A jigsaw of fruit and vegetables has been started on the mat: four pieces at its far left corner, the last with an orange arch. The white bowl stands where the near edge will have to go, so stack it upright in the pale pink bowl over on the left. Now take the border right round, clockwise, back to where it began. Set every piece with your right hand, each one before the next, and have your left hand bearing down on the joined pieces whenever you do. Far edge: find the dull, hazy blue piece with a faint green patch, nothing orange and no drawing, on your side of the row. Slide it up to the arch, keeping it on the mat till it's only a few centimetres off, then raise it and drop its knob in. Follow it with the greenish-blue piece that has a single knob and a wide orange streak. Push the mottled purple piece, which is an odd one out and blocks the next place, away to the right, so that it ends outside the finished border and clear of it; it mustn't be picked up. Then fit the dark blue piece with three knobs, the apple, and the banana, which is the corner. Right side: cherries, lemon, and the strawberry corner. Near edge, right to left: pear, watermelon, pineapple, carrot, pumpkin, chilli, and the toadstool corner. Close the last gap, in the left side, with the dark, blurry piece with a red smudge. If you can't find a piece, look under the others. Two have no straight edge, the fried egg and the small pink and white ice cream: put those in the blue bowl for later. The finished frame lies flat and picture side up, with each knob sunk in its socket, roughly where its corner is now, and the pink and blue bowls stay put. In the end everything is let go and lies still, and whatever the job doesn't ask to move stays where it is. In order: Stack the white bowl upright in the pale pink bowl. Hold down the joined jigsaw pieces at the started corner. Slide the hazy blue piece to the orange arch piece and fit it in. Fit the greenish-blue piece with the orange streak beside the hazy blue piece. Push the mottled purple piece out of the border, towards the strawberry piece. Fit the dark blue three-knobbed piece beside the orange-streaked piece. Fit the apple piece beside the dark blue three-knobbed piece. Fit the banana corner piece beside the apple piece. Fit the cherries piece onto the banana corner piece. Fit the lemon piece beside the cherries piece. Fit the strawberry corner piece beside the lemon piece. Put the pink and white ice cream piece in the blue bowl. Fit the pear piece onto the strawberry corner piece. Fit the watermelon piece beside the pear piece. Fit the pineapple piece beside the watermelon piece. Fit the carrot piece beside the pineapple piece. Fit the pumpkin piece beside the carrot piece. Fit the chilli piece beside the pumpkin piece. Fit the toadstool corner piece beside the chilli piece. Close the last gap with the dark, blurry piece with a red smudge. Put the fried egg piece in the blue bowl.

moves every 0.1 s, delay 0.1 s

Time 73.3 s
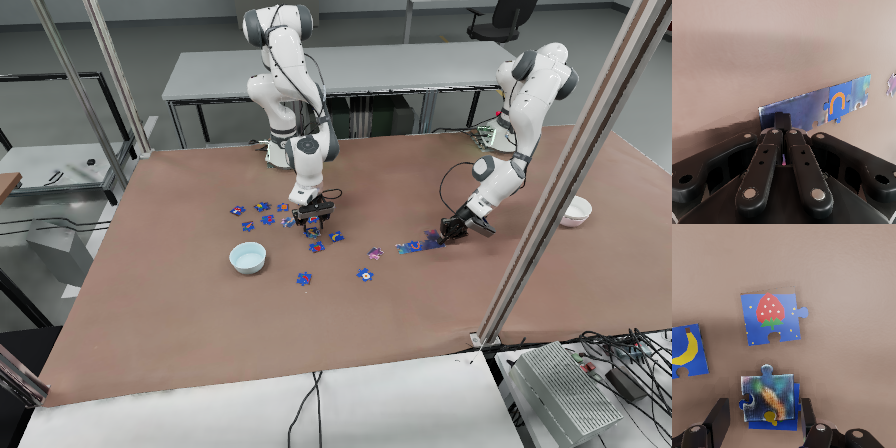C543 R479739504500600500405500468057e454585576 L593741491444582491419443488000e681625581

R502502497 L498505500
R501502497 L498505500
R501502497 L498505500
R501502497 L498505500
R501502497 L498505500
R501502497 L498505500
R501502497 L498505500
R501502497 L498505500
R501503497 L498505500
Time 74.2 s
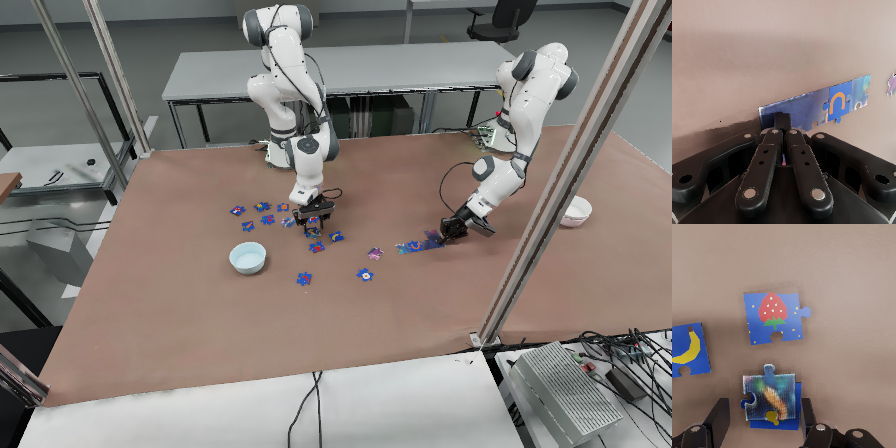C543 R479739504500600500405500468057e454585576 L593741491444582491419443488000e681625581

R501503498 L498505500
R501502499 L498505500
L498505500
L498505500
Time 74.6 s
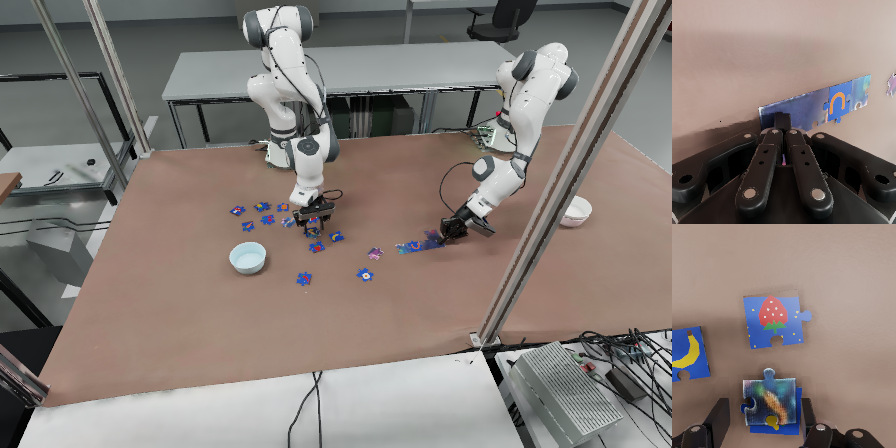C543 R479739504500600500405500468057e454586575 L593741491444582491419443488000e681625581

L498505500
L498505500
L498505500
R499501501 L498505500
R499503501 L498505500
R499505501 L498505500
R499506501 L498505500
R499507501 L498505500
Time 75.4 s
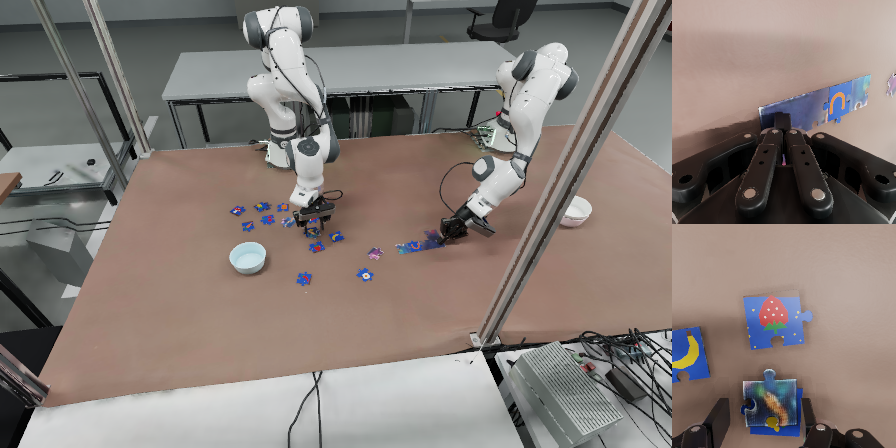C543 R479740504500600500405500468057e454586575 L593741491444582491419443488000e681625581

R499507500 L498505500
R499507499 L498505500
R499506498 L498505500
R499505498 L498505500
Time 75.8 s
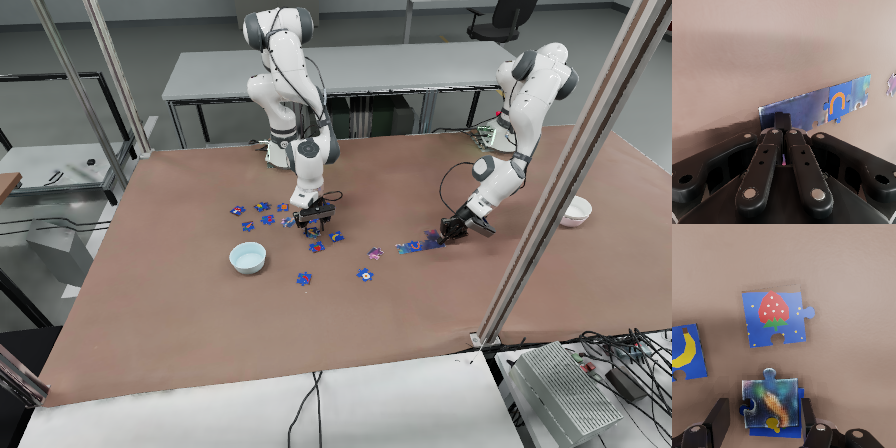C543 R479742504500600501405500468057e454587574 L593741491444582491419443488000e681625581

R499504497 L498505500
R499503497 L498505500
R499502497 L498505500
R498502498 L498505500
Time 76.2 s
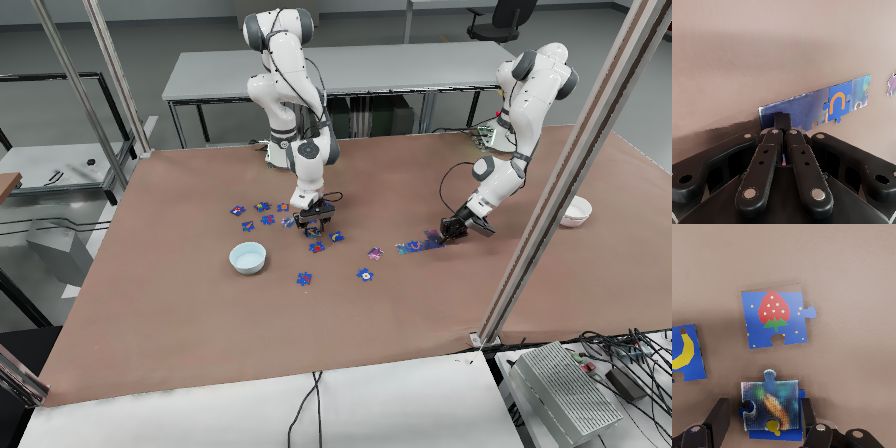C543 R480742504500600501405500468057e454587573 L593741491444582491419443488000e681625581

R498501498 L498505500
R498501498 L498505500
R498501499 L498505500
R498501499 L498505500
R498500500 L498505500
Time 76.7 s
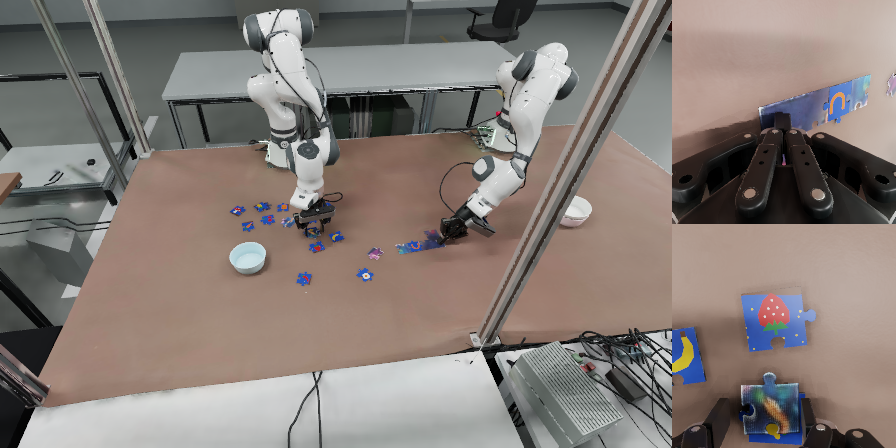C543 R480743504500600501405501468057e454587573 L593741491444582491419443488000e681625581

L498505500
L498505500
L498505500
L498505500
R500500500500499500495 L498505500
R500500500499499500495 L498505500
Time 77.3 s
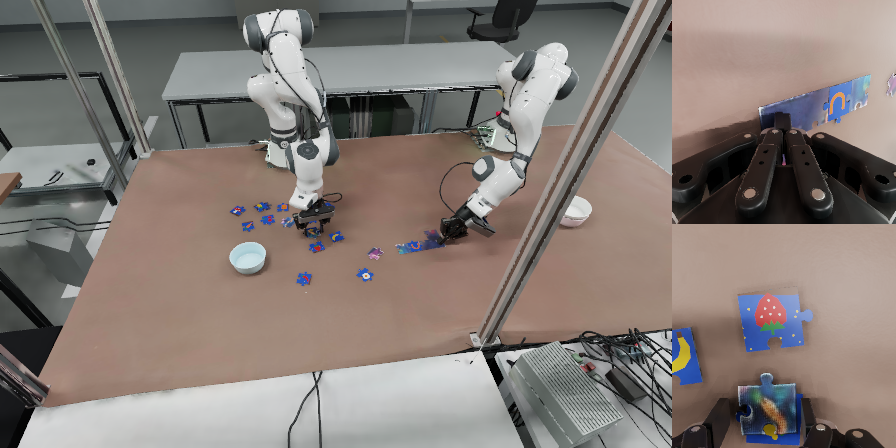C543 R479743504500600500405500468057e454587573 L593741491444582491419443488000e681625581

R500500500500499500490 L498505500
R500500501500499500495 L498505500
R500500502500500500490 L498505500
R500500502500500500494 L498505500
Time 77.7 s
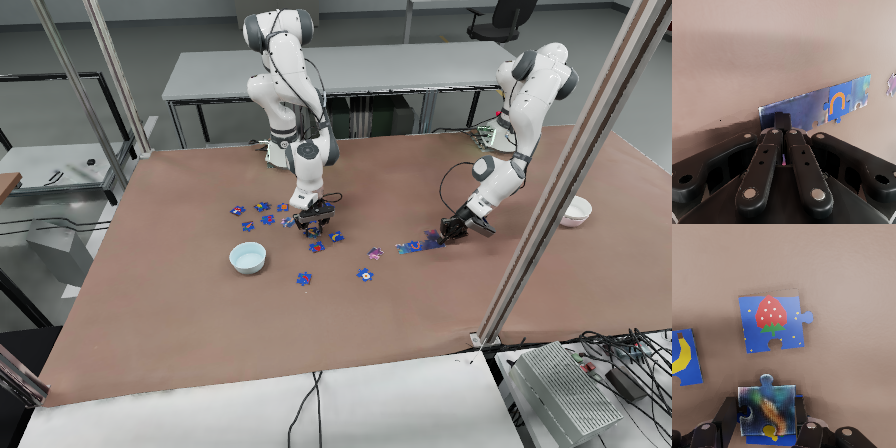C543 R479743503500600500405500468047e454587573 L593741491444582491419443488000e681625581

R500500502500500500460 L498505500
R500500502500500500460 L498505500
R500500502500500500460 L498505500
R500500502500500500460 L498505500
